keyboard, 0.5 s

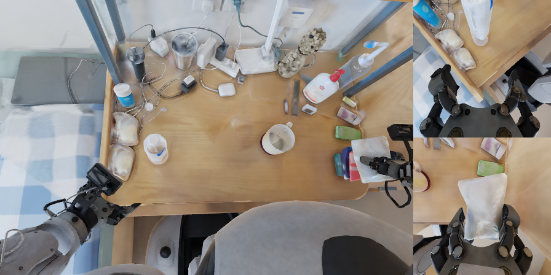R 593 694 125, -1 89 45, 100 0 3, 79. L -138 697 33, 44 71 55, 79 0 -62, 112. Camera 834, 12 96 24, 99 -12 0

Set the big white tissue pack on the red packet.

R> d1 f21 w1 x20
